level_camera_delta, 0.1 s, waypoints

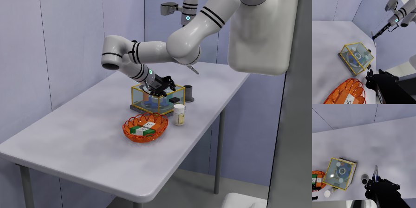R 113 434 1509, -10 100 1, 46 4 89, 16. L 46 470 1225, 51 57 65, 80 -59 -10, 31. Camera 592, 0 39 92, 100 -1 0

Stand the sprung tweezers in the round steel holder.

R510495480503442517496 L498499500539544552499
